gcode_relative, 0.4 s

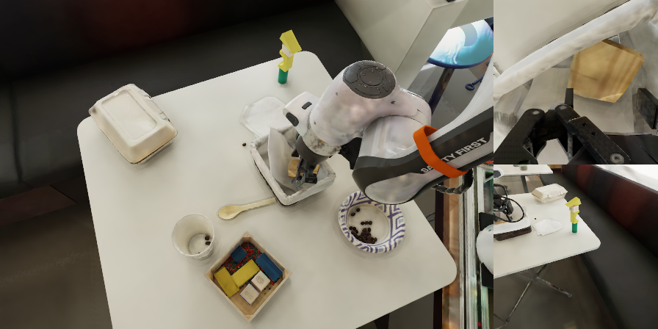R 505 -56 73, 19 -2 -98, -24 97 -7, 65. Camera 518 292 755, 14 -43 -89, -96 -28 -1

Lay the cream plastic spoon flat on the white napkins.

G91 G1 X-2.5 Y0.3 Z20.4 A0.0 B0.0 C0.0 S65.5
